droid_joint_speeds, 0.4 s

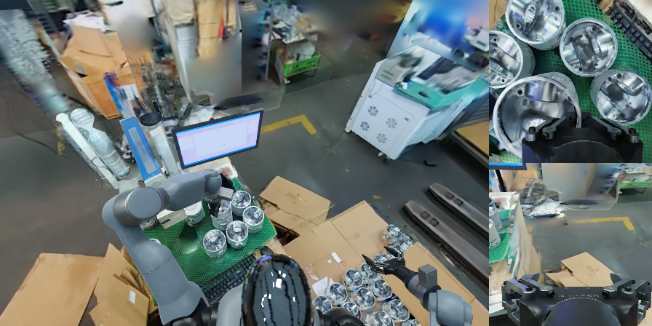R joints -128 51 108 122 50 -35 -51, 299 -451 255, 75 30 -59, 37 -93 -1, 103. L joints 102 62 -53 -100 -57 18 51, 457 220 171, 0 0 -100, -98 18 0, 8. Camera -58 54 1234, 63 4 -78, 6 -100 0

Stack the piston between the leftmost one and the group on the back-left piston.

[0.00, 0.00, 0.00, 0.00, 0.00, 0.00, 0.00, 0.00, 0.04, 0.00, 0.00, 0.00, 0.00, 0.00, -0.04, 1.00]
